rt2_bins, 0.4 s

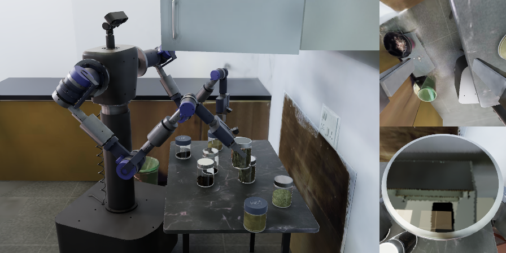R 686 -226 234, 66 26 -71, 38 -93 1, 82. L 414 466 96, 1 -1 -100, -3 -100 1, 90. Camera 989 -1673 873, -33 88 -34, 94 35 0

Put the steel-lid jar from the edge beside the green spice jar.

0 167 191 128 127 130 119 34 128 128 128 128 128 128 0
